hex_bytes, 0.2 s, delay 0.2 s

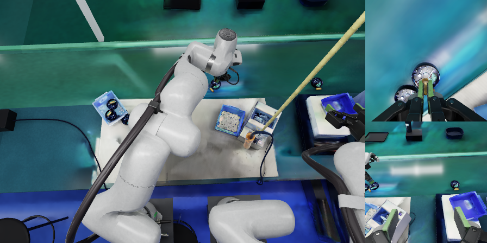R 527 734 306, -4 56 83, 100 1 4, 91. L 161 1060 595, 1 100 0, 77 0 -64, 9. Camera 1114, -2 95 33, 100 2 0

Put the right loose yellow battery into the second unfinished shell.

8008008008008008000057FD7FF83E800800800FFF
